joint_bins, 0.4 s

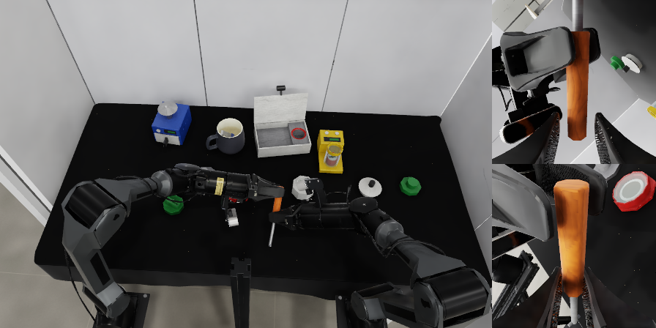R joints 16 67 -26 79 47 -63, 189 -83 136, 23 84 -49, 51 -54 -67, 16. L joints -38 98 -54 75 -55 86, 234 -82 178, -1 -98 -20, 69 13 -71, 30. Camera -243 -19 961, 58 1 -81, 2 -100 0

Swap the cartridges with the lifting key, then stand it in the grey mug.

127 128 128 128 128 128 19 149 112 143 145 112 123 77
